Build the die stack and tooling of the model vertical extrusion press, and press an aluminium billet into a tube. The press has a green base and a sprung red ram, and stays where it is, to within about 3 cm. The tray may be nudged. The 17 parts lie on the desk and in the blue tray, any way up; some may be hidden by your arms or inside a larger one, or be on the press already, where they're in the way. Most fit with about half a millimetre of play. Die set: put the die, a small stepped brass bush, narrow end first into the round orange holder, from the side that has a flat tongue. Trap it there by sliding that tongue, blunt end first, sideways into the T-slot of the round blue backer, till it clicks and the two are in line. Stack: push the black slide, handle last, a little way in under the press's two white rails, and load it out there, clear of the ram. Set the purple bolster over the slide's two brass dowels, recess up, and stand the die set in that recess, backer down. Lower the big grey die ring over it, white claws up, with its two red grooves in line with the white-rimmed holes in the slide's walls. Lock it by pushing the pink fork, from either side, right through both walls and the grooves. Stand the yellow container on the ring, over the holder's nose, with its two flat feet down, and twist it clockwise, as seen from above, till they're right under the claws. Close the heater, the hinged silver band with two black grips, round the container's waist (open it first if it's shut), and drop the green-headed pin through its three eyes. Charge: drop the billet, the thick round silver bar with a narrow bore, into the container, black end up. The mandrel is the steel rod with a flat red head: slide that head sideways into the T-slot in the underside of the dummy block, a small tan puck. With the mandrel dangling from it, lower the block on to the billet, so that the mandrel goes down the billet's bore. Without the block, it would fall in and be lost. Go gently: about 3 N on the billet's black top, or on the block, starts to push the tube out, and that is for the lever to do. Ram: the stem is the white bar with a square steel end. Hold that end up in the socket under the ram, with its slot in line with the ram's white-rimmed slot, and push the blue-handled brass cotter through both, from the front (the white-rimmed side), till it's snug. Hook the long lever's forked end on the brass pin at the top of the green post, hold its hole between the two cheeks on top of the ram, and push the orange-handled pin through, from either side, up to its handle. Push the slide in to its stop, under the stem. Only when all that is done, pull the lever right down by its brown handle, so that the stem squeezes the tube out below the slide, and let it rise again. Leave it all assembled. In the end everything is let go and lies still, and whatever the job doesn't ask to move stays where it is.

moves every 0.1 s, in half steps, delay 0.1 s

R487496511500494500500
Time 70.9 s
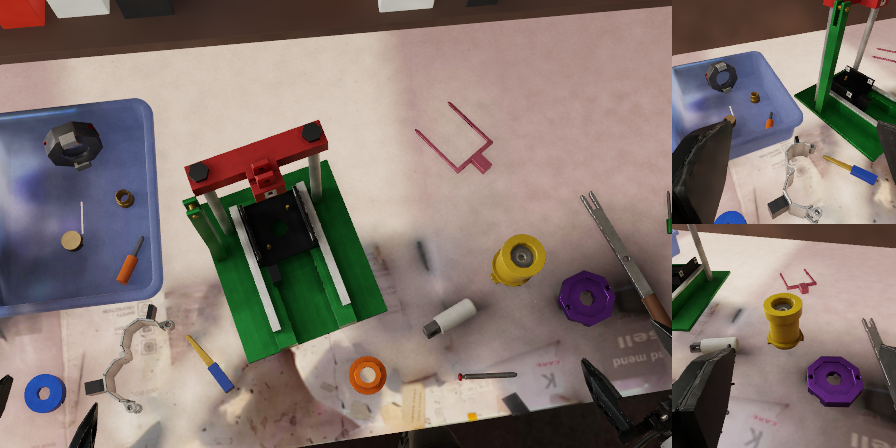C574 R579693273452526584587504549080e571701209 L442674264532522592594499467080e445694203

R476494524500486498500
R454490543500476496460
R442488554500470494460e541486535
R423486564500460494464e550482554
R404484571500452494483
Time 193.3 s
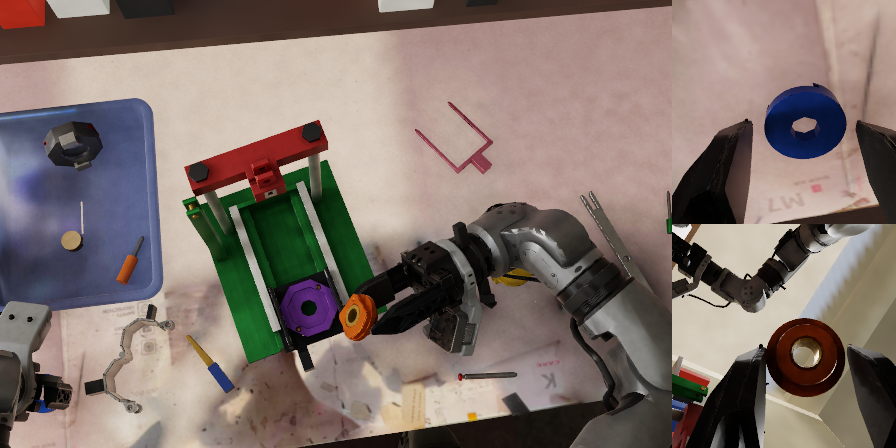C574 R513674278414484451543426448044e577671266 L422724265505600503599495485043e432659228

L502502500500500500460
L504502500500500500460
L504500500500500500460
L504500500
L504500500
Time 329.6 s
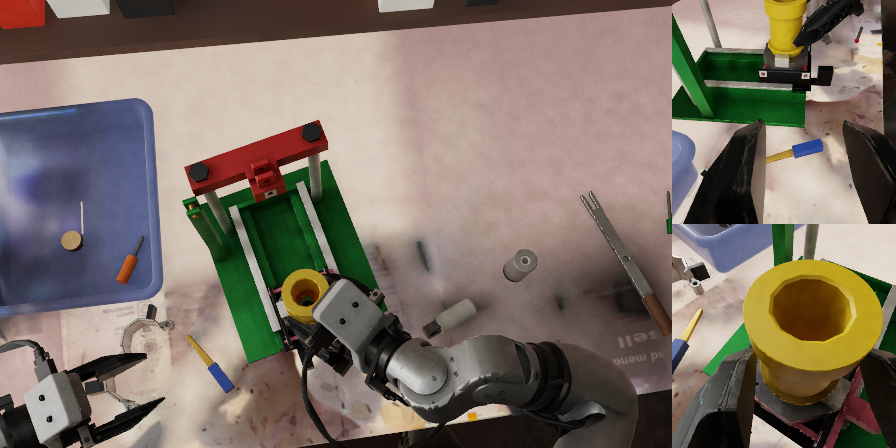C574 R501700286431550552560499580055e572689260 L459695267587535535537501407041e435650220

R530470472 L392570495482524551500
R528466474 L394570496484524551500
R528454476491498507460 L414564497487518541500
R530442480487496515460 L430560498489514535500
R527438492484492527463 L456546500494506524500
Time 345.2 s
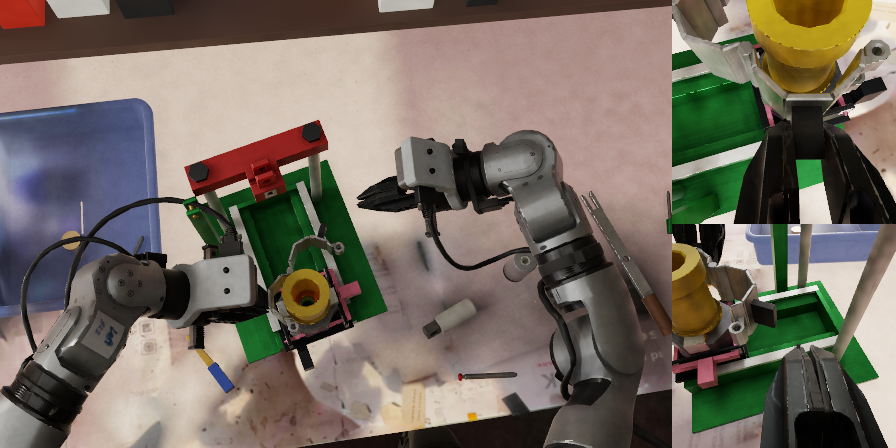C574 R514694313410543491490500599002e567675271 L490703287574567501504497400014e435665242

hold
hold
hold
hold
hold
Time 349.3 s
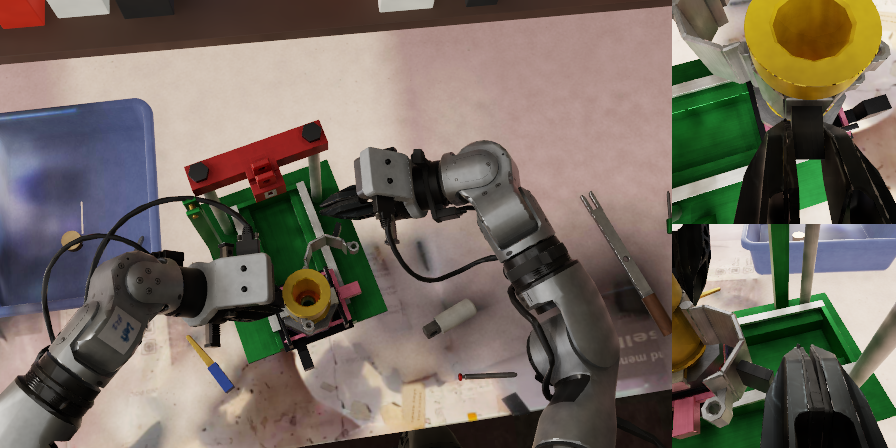C574 R503698312410542491490500599002e563678272 L493703287574567501503497400014e436666244

R512512481
R520508480
R522502476
R520500474
R517500469
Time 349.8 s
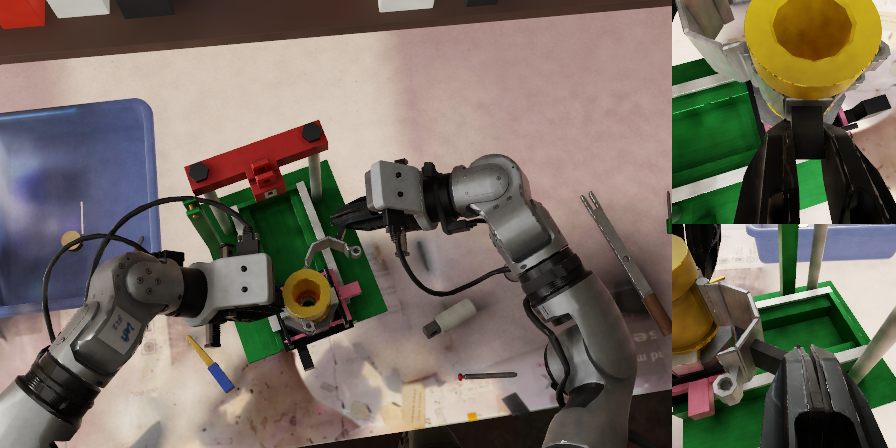C574 R508700309410543492491499600002e568679269 L493703287574567500503497400014e436666244

R515498467
R511498465
R509498467
R509498467
R509498467
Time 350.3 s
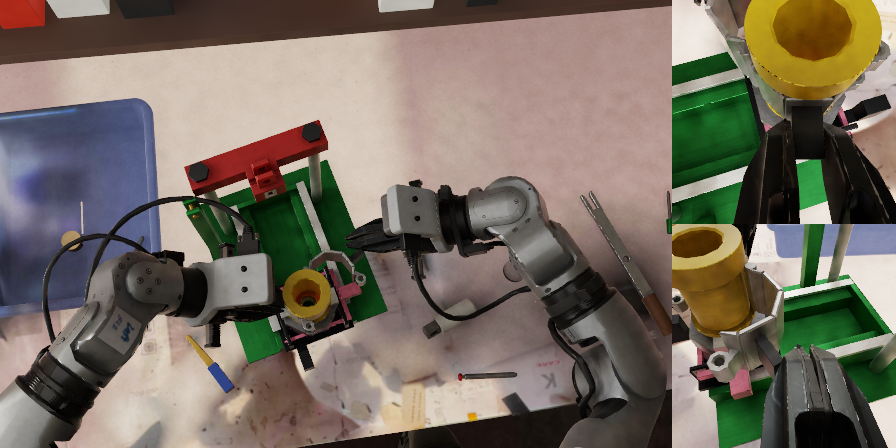C574 R511700302410543491490499599002e575680264 L493703287574567500503497400014e436666244

R509498467
R509498467
R507498466
R507498466
R502498476
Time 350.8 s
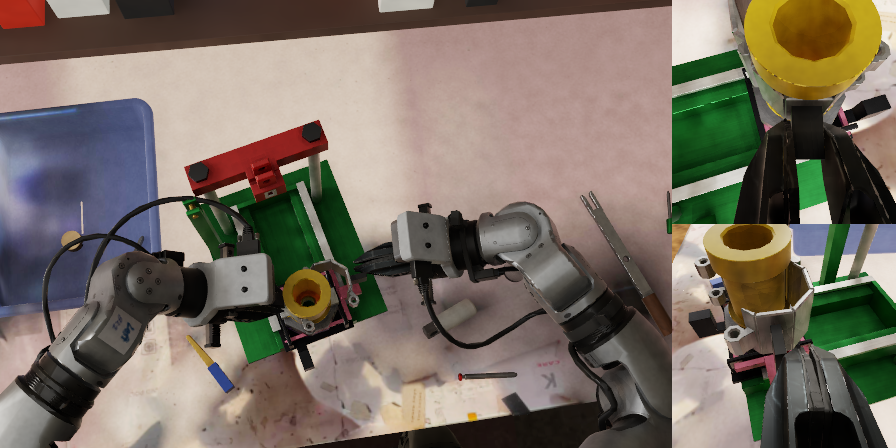C574 R513700295410543491490499599002e579680260 L493703287574567500503497400014e436666244

R496500480
R491500481
R491502481
R491502483e501514490
R489502485e499516492
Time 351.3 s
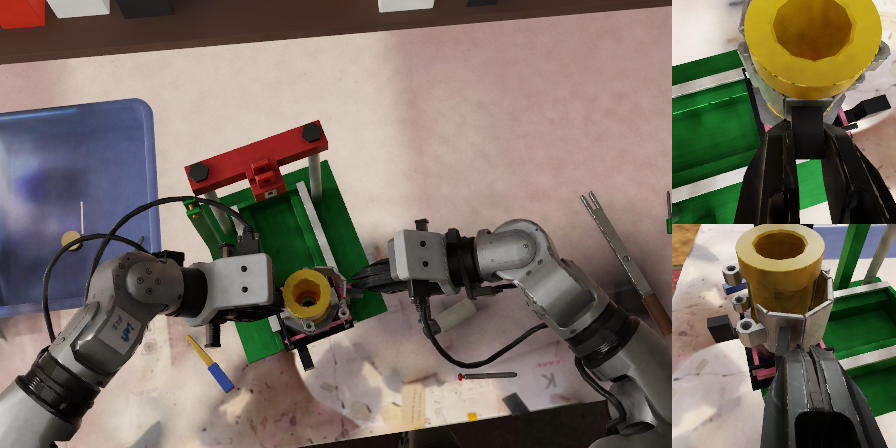C574 R512699291410542490489499599002e581680259 L493703287574567500503497400014e436666244

R489502487
R493504489
R493504489
R491504489
R491504491
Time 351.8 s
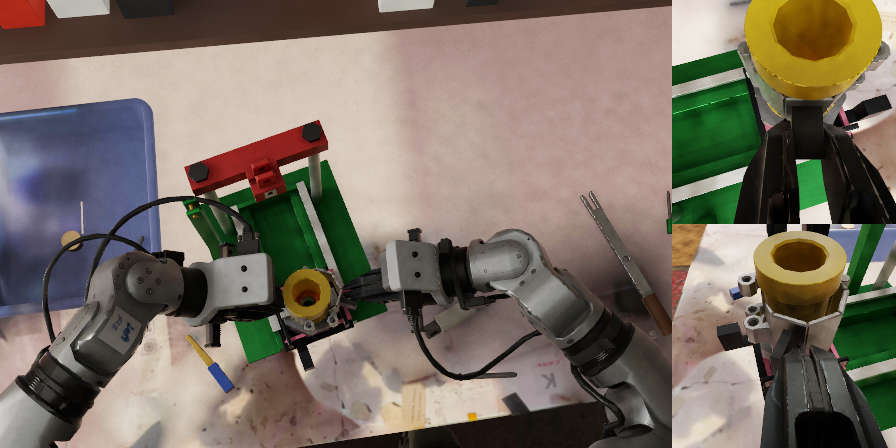C574 R510699289410543490489499599002e581682258 L493703287574567501503497400014e436666244

R491504489
R491504489
R493504491
R491504491
R491504491
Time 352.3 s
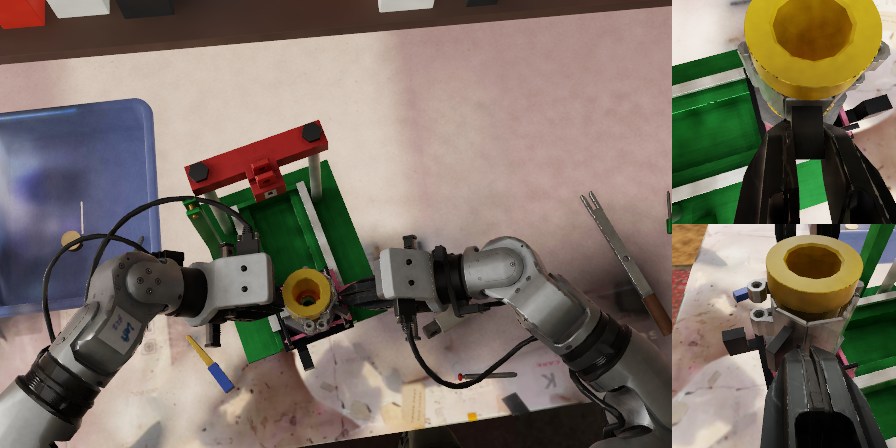C574 R508699287410543491489499599002e581682258 L493703287574567501504497400014e436666244

R491504491
R493504491
R493502493
R493502493
R493502493
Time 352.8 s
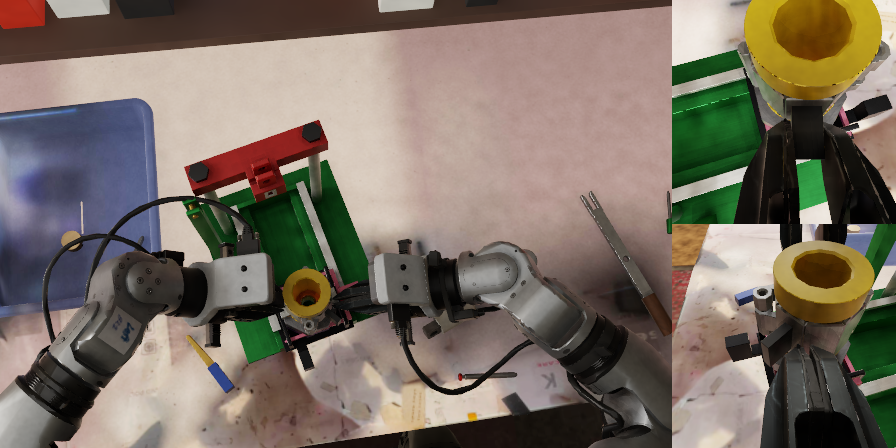C574 R507699286410543491490499599002e581682258 L493703287574567501503497400014e436666244

R494502494496500504500
R493500491
R493500491
R493500491
R493500491
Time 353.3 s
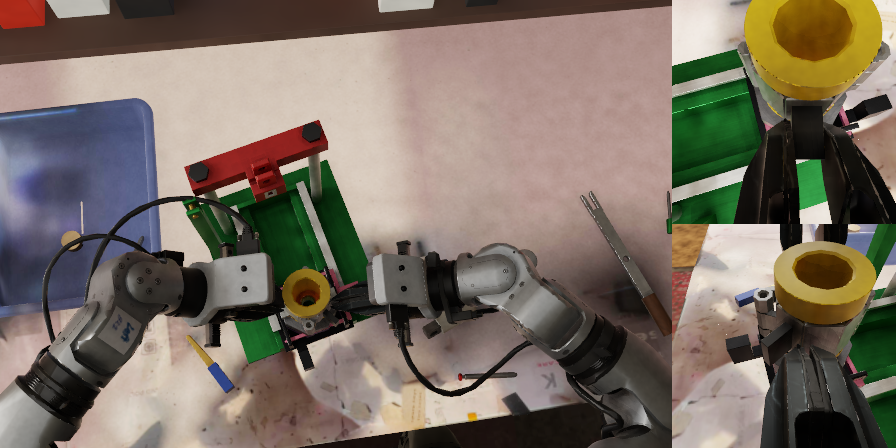C574 R507699286410543491490499600002e580682258 L493703287574567501504497400014e436666244

R493500491
R493500491
R493500491
R495500492
R495500492
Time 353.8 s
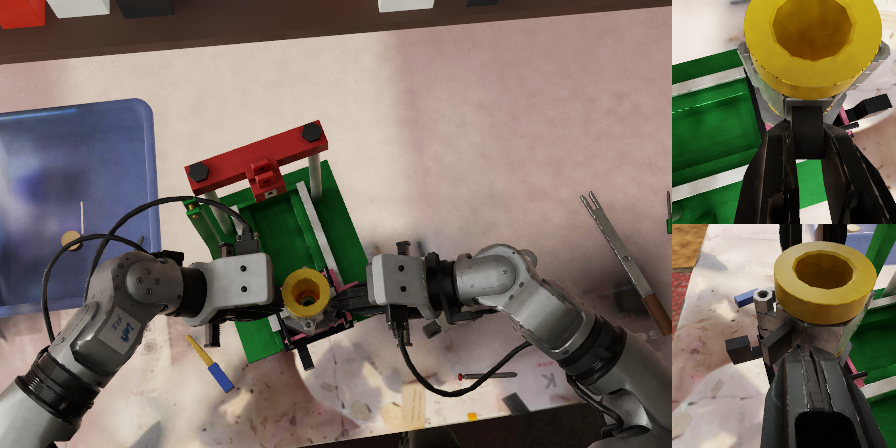C574 R507699286410543492491500600002e580682258 L493703287574568501504497400014e436666244

R495500492
R495500492
R495500492
R495500492
R495500492
R495500492
R496500494
R500498494 L500500500
R504498496
R506498498498498502500 L498500500
R506498498 L498502500
R508498501 L498502500500498500514
R510498503500500498500 L496502502500498502514
R512498505 L496502500498498502511
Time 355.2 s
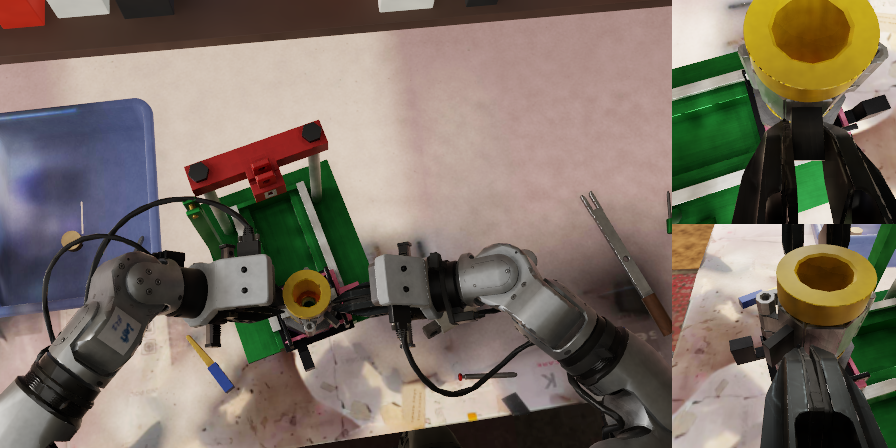C574 R507699286410542490489500599002e581682257 L494703286575567500502498400020e436666244

R513500507 L492504503
R511498507 L492504503
R509500507 L490504503
R506500504 L490504503
R506500504 L490504503
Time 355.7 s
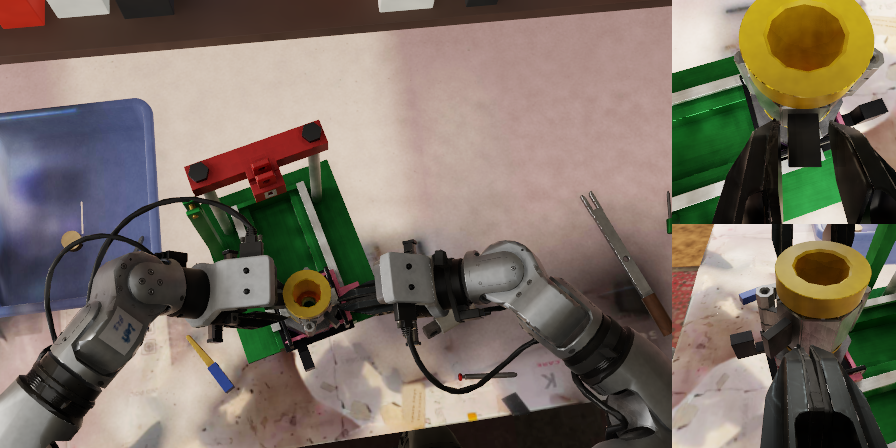C574 R509699286410543490489500599002e581682257 L494703286575566499501498400026e436666244

R506500504 L490504503
R506500504 L490504503
R504500504 L490504503
R504500504 L490504503
R504502504 L492504503
R504502504 L492504503
R506502504 L492504503
R504502504 L492502503
R504500504 L492502503
R504502504 L494502504
R504502504 L494502504
R504502502 L494502504
R504502502 L494502504
R504502502 L494502504
R504500502 L494502504
R504502502 L494502504
R504502502 L494502504
R520494504 L490500503
R536486505 L486498501
R555478514496508498533 L476496500
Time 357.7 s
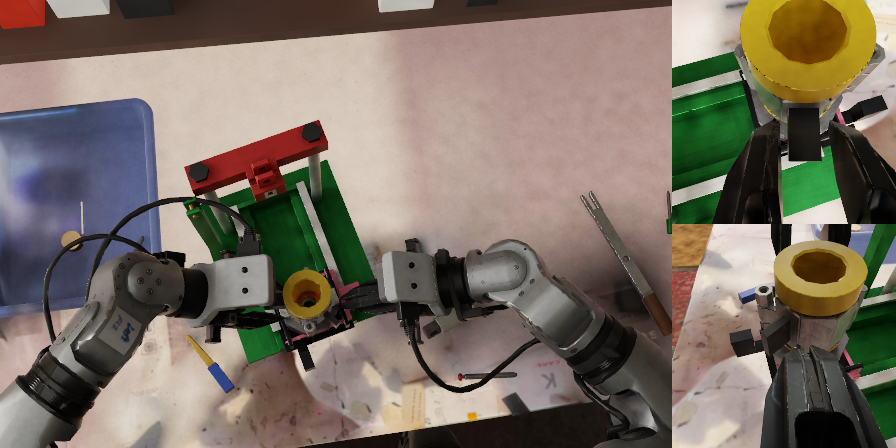C574 R511698287410543490489500599002e583680256 L493703286574567500503496400026e436666243

R563474521494514498533 L470494500
R565482537492530495521 L460492499
R560490547489542493500 L456488498
R565500559485556491500 L468490499
R575506564483562489500 L486494501
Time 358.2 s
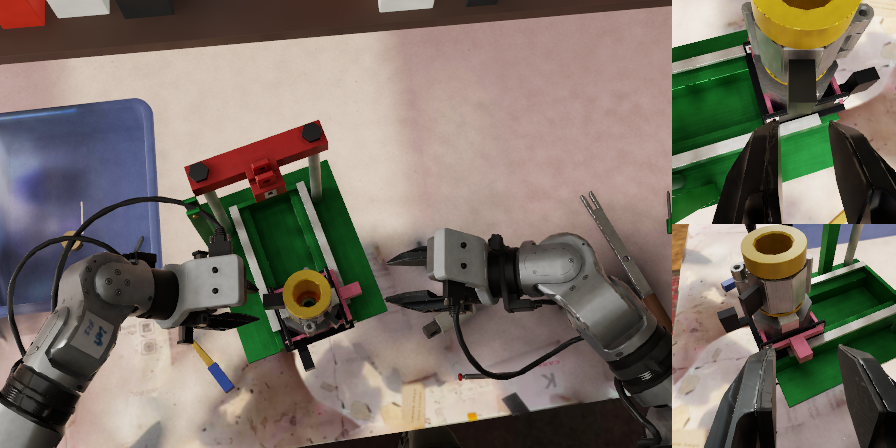C574 R524694293412547507511506599033e588675251 L485702286574567500503496400026e435664240

R591514563481566490500
R601516564481568490500
R616518559481570492500e515496467
R624516554483570493500e513498469
R639518547485572493500
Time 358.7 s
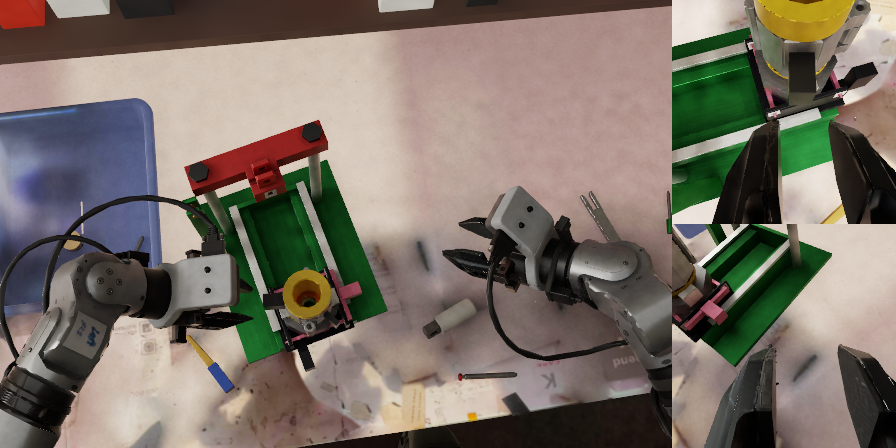C574 R542698303425556537553516583033e592671246 L485701286574567500503497400026e435664240

R647514540487570491500
R654514530489570489500
R657512523489568489500
R660512511491566485500
R662512505493564483500
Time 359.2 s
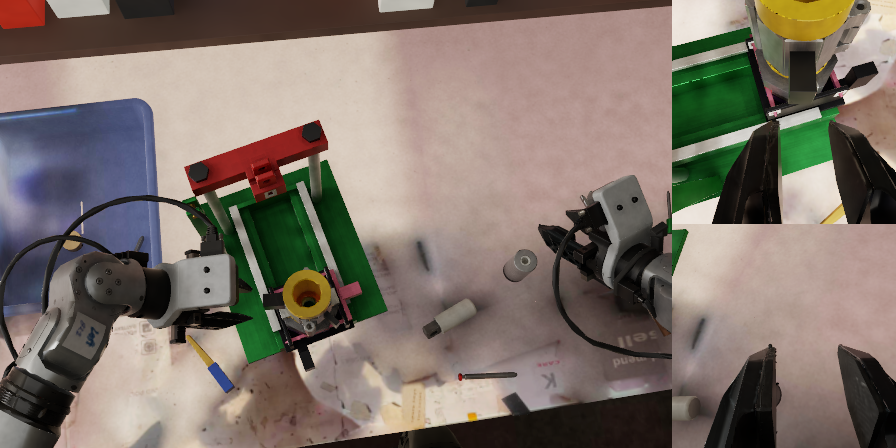C574 R575703309459566562590518541033e594670238 L485701286574567500503497400026e434664240

R657514494496560480500
R651516490496558478500
R633520489498550478500e501514488
R617522491498542478500e498520496
R589536495497530482500
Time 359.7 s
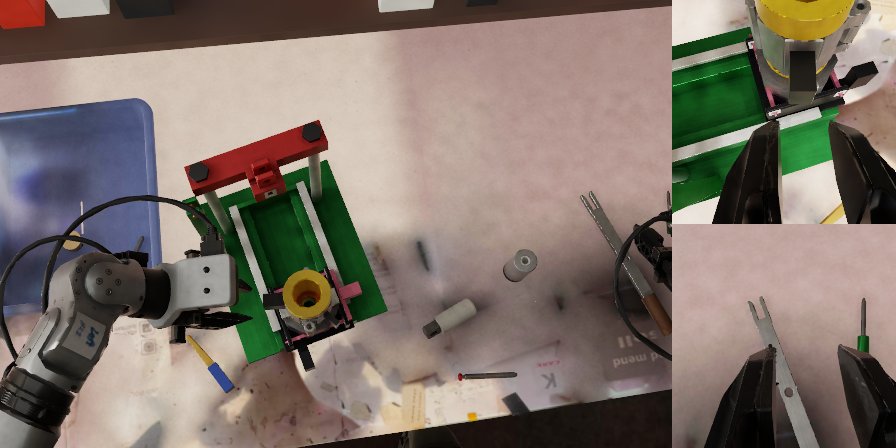C574 R601708307491571570600508504033e595671235 L485701286574567500503497400026e434664240

R566538501497520484500
R540542505497512490500
R528538504497506492500
R520526500496504494500
R518514495496502494500
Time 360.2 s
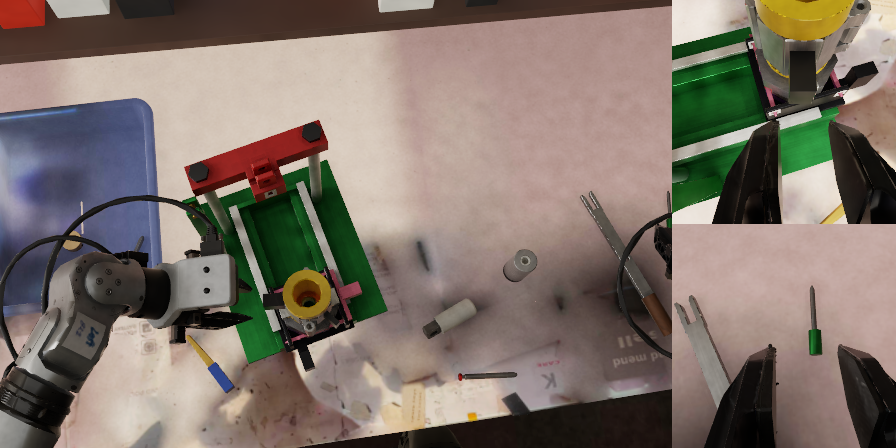C574 R607715309501571570600503495033e594675237 L485701286574567500503497400026e434664240

R515504493
R514500495
R514500495
R514500495
R514500495
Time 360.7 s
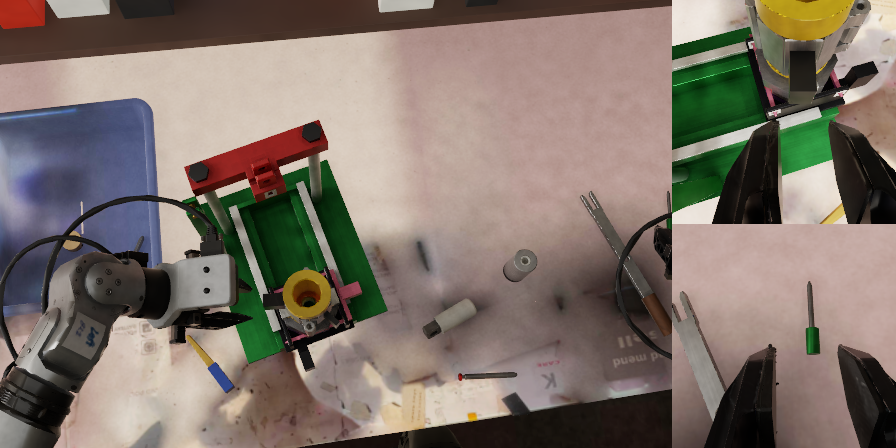C574 R608716309501572570600503496033e593676238 L485701286574567500503497400026e434664240

R512500495
R512498495
R512498495
R512498495
R512498495
R512498495
R514502497
R514508501
R514512503
R514514499
R516512497498500494500
R516510499498500494500
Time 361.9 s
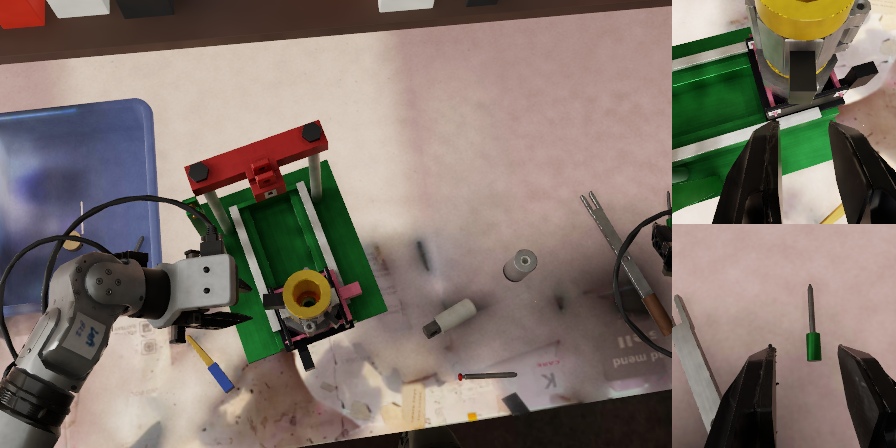C574 R608718310501572570600503496033e593677239 L485701286574567500503497400026e434664240

R516510501
R514512499
R514514497
R514510497
R514508499
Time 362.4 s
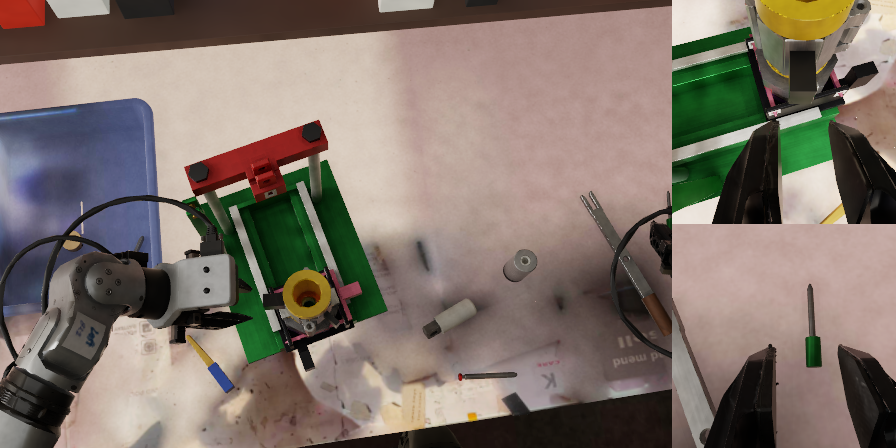C574 R608720312501571570600502496033e592678240 L485701286574567500503497400026e434664240

R514508499498500494500
R514510499
R514510497
R514510497
R514506495
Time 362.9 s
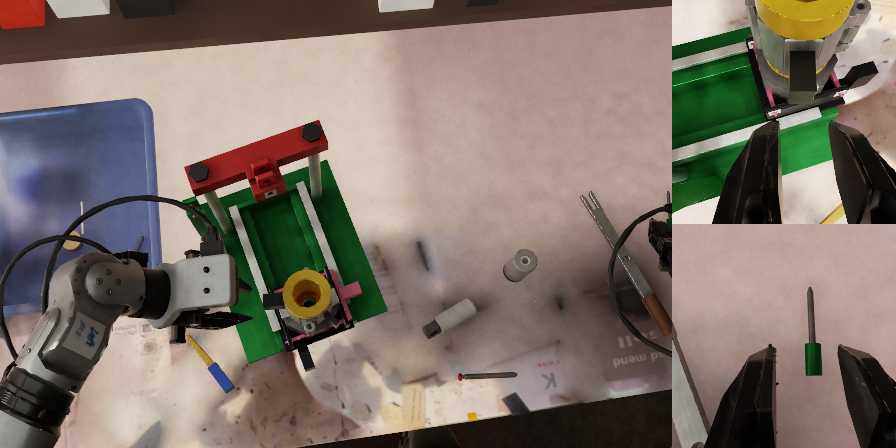C574 R608721313501571570600502497033e591678242 L485701286574567500503497400026e434664240

R514504495
R513502493
R512502495
R510502495
R510502495
R513502493
R513500493
R513500493
R513502493
R513502493
R513502493
R513502493
R513502493
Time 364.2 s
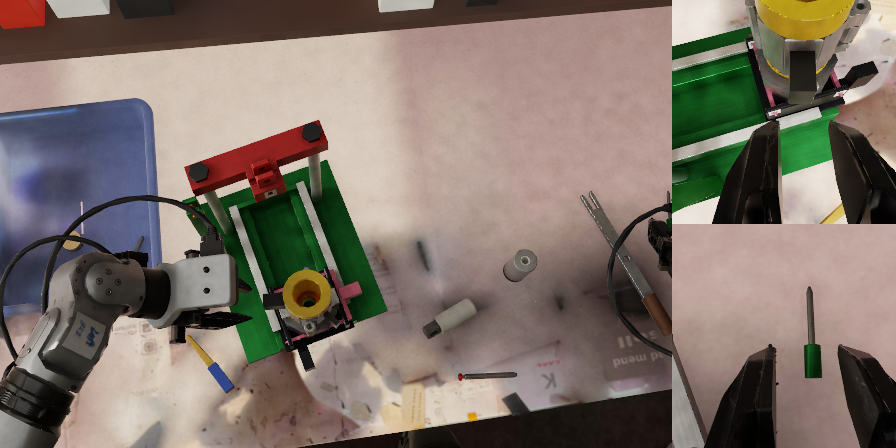C574 R609722313501571570600501497033e591678242 L485701286574567500503497400026e434664240

R510500495
R508500495
R504500496
R504500496
R504500496500500498466
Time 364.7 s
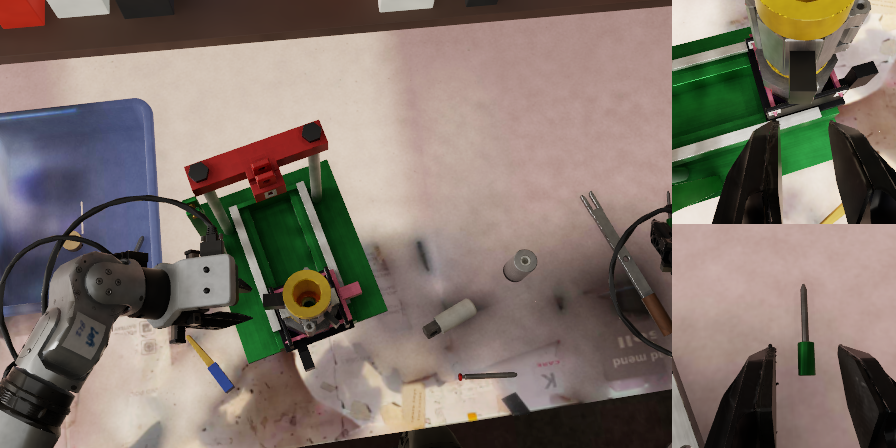C574 R609722313502571570600501497033e591678242 L485701286574567500503497400026e434664240

R504500496500500500466
R502500496500500500479
R504500496498500500492
R504500498498500498492
R504500496498500498492
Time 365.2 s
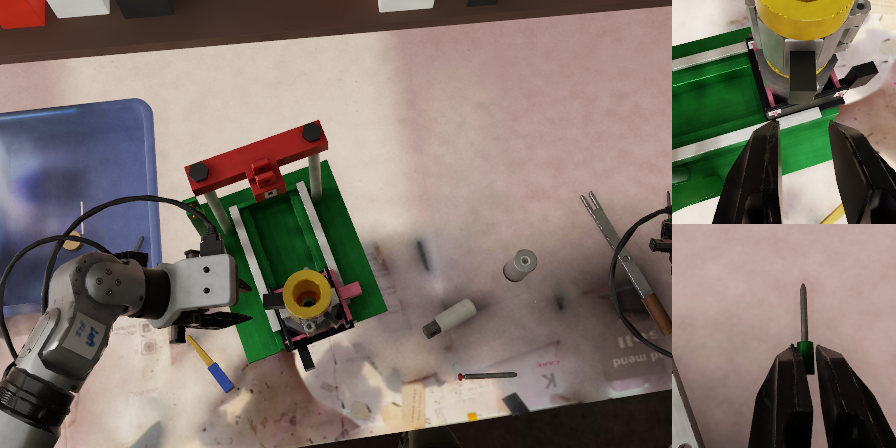C574 R610722313502571570600501497009e591678242 L485701286574567500503497400026e434664240

R504500498
hold
R502500498
R504500498
R502500498
hold
R502500498
R502500498
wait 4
R502484498 L486490499
R502468498 L472482498
R494448498502496498492 L457456505499494490534
R486434499506492498492 L455436512499488482534
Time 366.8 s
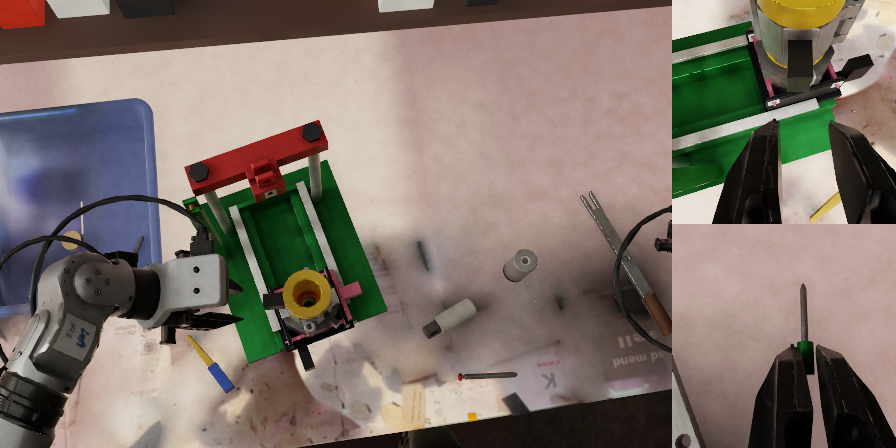C574 R611717312503572569600497498009e592676240 L481699286574567500504496400039e434663238

R468440497513480491492 L456408521495478465522
R454448498519468485492 L460390527492472455500
R438456499526456480492 L469390518490478445500
R431450505532448474492 L473400506491484439500
R426454502536444473492 L485414487495498435500
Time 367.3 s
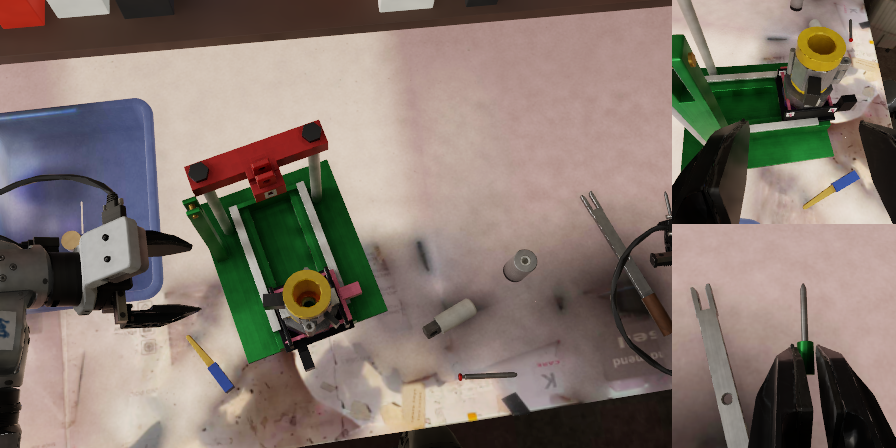C574 R603710309494566575597485520009e595672232 L472679290590542510517486402060e434661236

R428456500537442469492 L494424475499506432500
R426458500539442469492 L503432462506512430500
R426462496537444469492 L506436456510512429500
R424464492538444471492 L508444448513510433500
R425464490538444471492e494522479 L513450443517510437500
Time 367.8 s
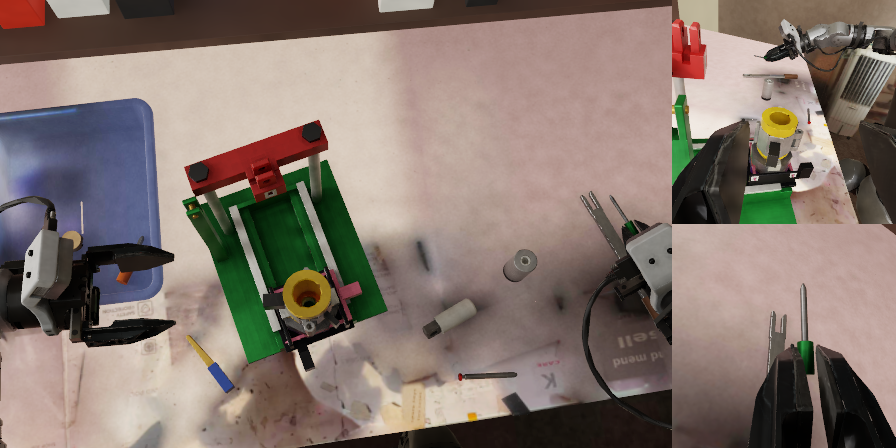C574 R588704307474551582575456550009e595673225 L472667282600494505504480402060e433662231

R425466488538444471492 L511462437520500451500e498478452
R427468484536446471492 L511472435523492466500e499484440
R425466484538444471492 L509480441523482492500
R425470480538446473492 L512464453533478513500
R427472480538446473492 L506468454533470537500e511554385
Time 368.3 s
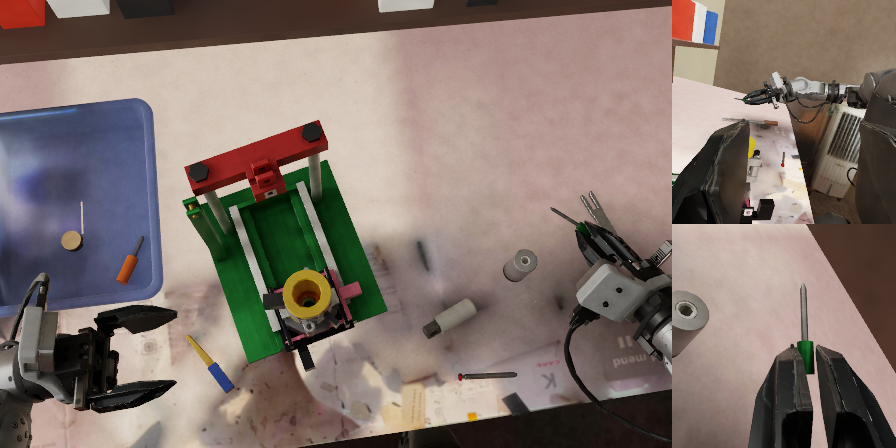C574 R572697305450536579538428558009e594676224 L472667270595471515509481402060e433662217

R430474478536448473492 L501490458520464554500
R431476478536448471492 L503510466506468557500
R432478476536450471492 L501522468498468552500
R434476477536450471492 L500520472496472544500
R436476477536450473492 L500518476497474536500
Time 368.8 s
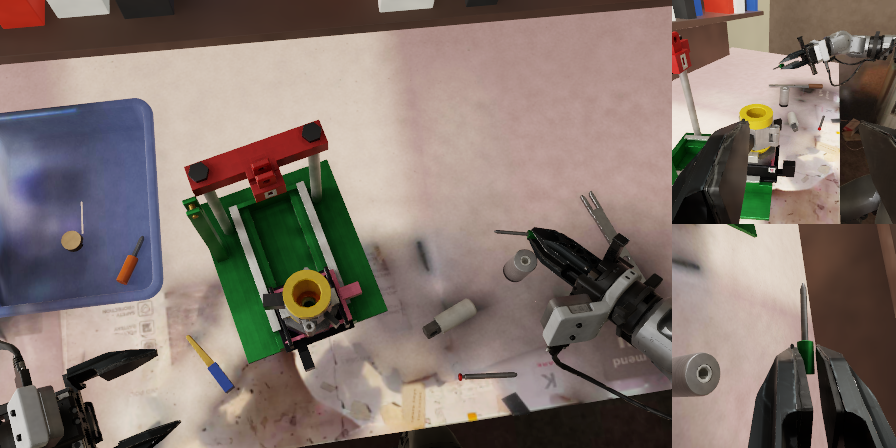C574 R557691302429530564498409541009e594678229 L471669262592505538539496408060e437668197

R438478477536450471492e493512538 L499514484498482526500
R440480477536452471492e491510541 L499514488497486518500
R440482475537454469492 L501510492497492510500
R440484473535454469492 L500508494496496504500
R440482473537454467492 L500504498
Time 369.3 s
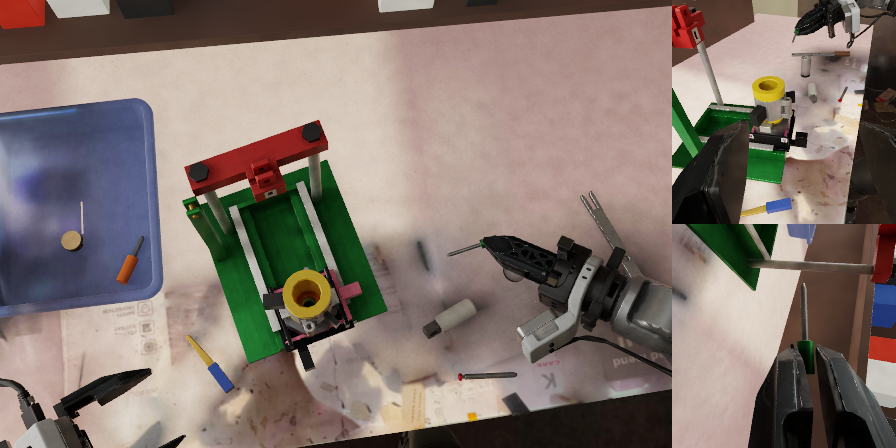C574 R543685298417534544466406507009e592678239 L471671260587517547547503412060e441668190

R438480473537454467492 L500506498
R440482473539454467492 L500506498
R440484473539456467492 L500506498
R442486471539458465492 L500506498
R438486469537458465492 L498506498
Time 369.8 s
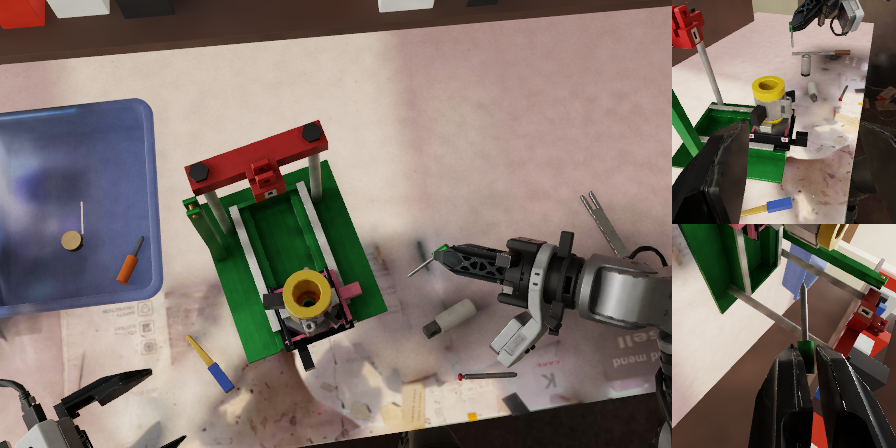C574 R530679294415545528447423464009e589674250 L471671260587517547547503412060e442667190

R436484469539460465492 L500504498
R434486467539460465492
R433488465539462463492
R431488462541464461492
R431490460541468463492
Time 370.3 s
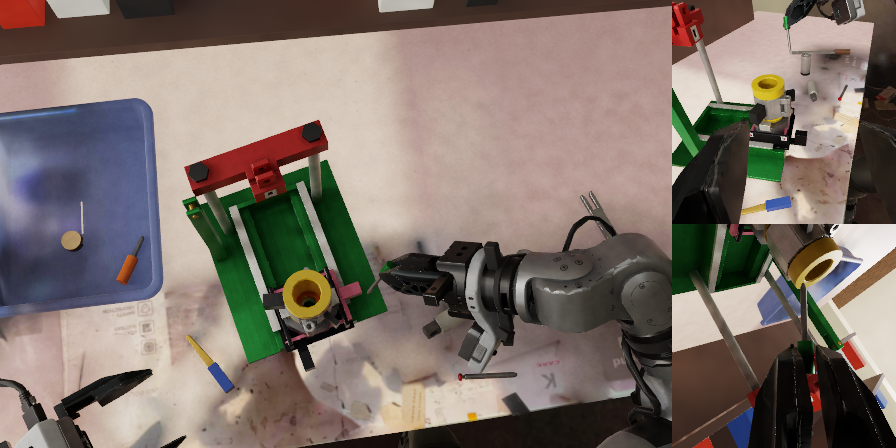C574 R515674288424561524445460426009e582666262 L471671260587517547547502412060e442667190

R429490458539470465492
R435496461533474469492
R441500465528478470492
R456514474520484478492
R465522481515488483492
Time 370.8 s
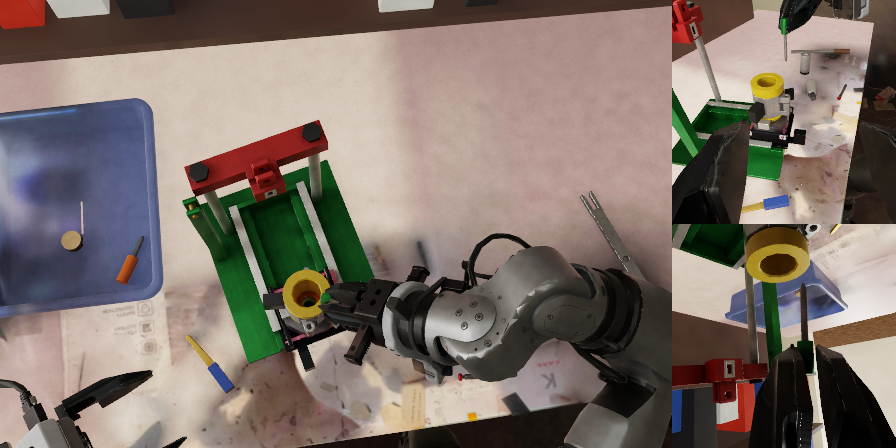C574 R501672279434569529457497410008e571656271 L471671259587517547547501412060e442667190

R481530490509494491492
R488526497504498496492
R494516500
R494506500
R494498500
